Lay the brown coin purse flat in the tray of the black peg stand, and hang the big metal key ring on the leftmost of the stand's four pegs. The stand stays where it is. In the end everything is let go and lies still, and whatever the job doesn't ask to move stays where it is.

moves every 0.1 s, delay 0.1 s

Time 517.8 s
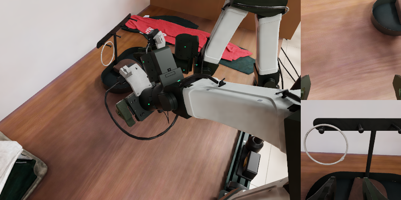C546 R482615416410505543543499590027 L481615356446568548567500575095

R504494495
R502496497
hold
hold
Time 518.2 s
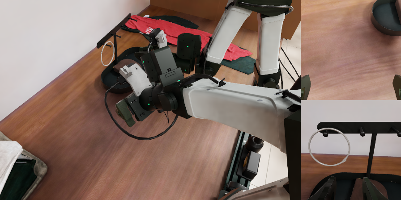C546 R483613415410504543543500590027 L481615356446568548567500575095

hold
hold
hold
hold
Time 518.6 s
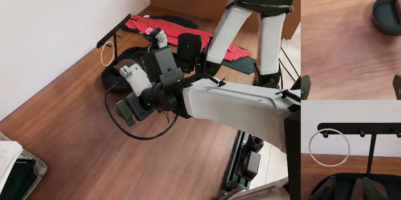C546 R483613415410504543543500590027 L481615356446568548567500575095

hold
hold
hold
hold
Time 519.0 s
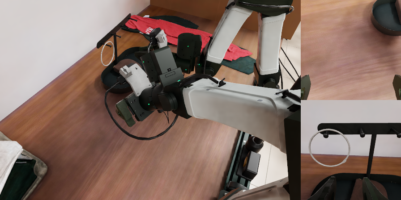C546 R483612415410504543543500590027 L481615356446568548567500575095

hold
hold
hold
hold
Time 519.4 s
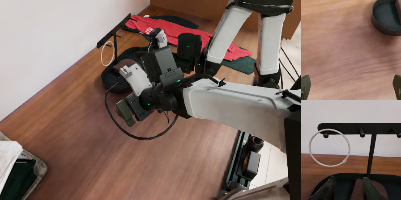C546 R483612415410504543543500590027 L481615356446568548567500575095

done
